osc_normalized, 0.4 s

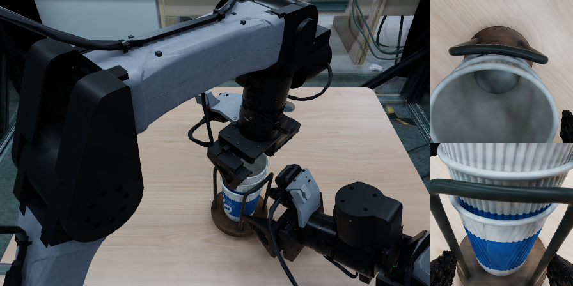R 273 12 69, 62 72 -31, 76 -65 0, 70. L 301 35 143, 5 7 -100, 73 -68 -1, 94. Camera -55 86 554, 70 1 -71, 1 -100 0

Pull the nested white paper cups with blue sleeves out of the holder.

[0.000, 0.000, 0.000, -0.004, 0.007, 0.005, -0.17, 0.000, 0.000, 0.000, 0.005, 0.005, 0.002, -0.90]
